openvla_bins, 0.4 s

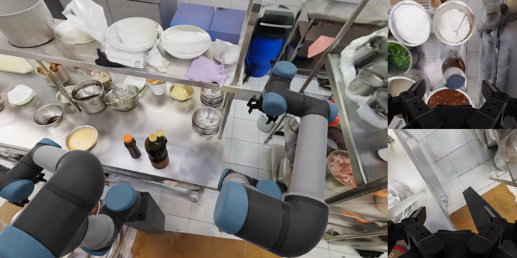R 309 -56 910, -3 52 85, 77 56 -32, 85. L -708 286 870, -3 53 85, 23 -82 52, 85. Camera 1047, 2 -53 -85

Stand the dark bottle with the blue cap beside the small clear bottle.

128 128 128 128 128 128 255 128 135 138 128 128 128 254
